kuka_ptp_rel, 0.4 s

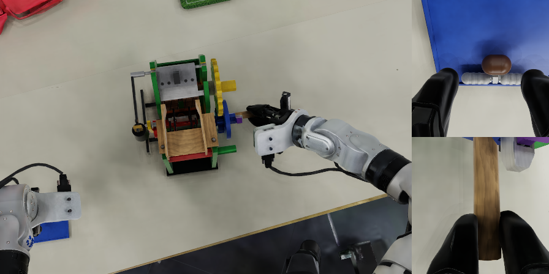R joints -66 -68 79 10 22 -11 9, 367 -124 42, 62 56 -55, 70 -9 70, 13. L joints -88 78 -100 21 -6 1 -62, 289 317 32, 4 18 -98, -99 15 -1, 36. Camera 149 32 835, 24 -7 -97, -27 -96 0

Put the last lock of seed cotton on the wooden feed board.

R: GRIP(0.0)
L: PTP_REL {A1 1.47, A2 -1.21, A3 -0.23, A4 1.45, A5 -0.15, A6 -0.26, A7 1.61}
L: GRIP(36.0)
